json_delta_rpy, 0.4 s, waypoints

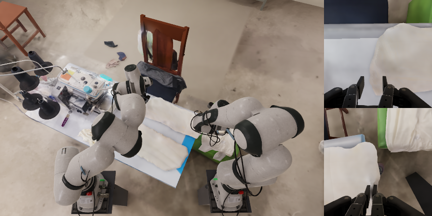R 346 -300 57, 6 11 -99, -54 -83 -12, 9. L 537 112 74, -5 -11 -99, -45 -88 12, 38. Camera -145 -40 1288, 46 1 -89, -1 -100 -2

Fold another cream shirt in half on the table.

{"right": {"position": {"x": -0.1, "y": 0.0, "z": -0.1}, "grip": 0.00}, "left": {"position": {"x": 3.4, "y": -1.9, "z": -10.3}, "rotation": {"roll": 0.1, "pitch": 0.0, "yaw": -0.3}, "grip": 0.43}}
